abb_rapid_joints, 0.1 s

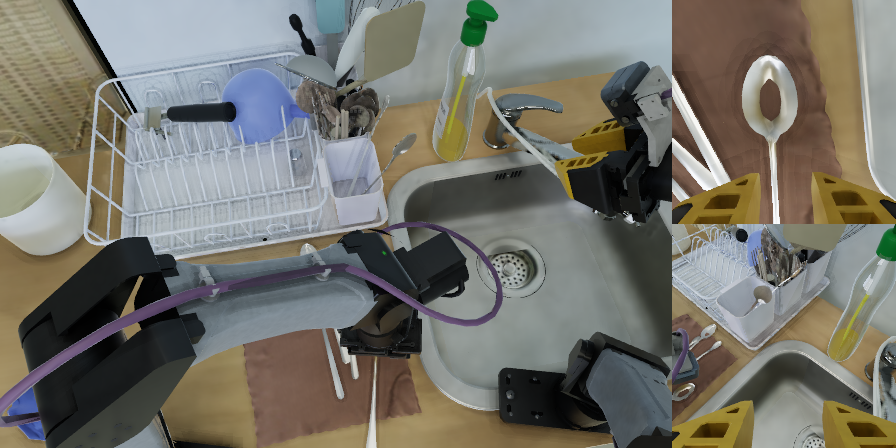R joints -20 53 61 -76 -57 -65, 210 -249 431, 65 57 -51, 66 -75 1, 30. L joints -55 103 65 -48 0 -56, 112 -32 191, 1 -6 -100, -23 -97 6, 22. Camera -74 21 882, 48 -2 -88, -14 -99 -5
T_ROB_R: MoveAbsJ [-20.4,53.5,61.4,-75.8,-56.9,-64.7], vmax, fine, tool0;
T_ROB_R: g_MoveTo 30.4;
T_ROB_L: MoveAbsJ [-54.9,103.1,64.7,-48.0,0.4,-55.9], vmax, fine, tool0;
T_ROB_L: g_MoveTo 22.0;

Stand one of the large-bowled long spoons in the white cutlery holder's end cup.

T_ROB_R: g_MoveTo 29.9;
T_ROB_L: MoveAbsJ [-54.9,103.2,64.6,-47.7,0.2,-55.8], vmax, fine, tool0;
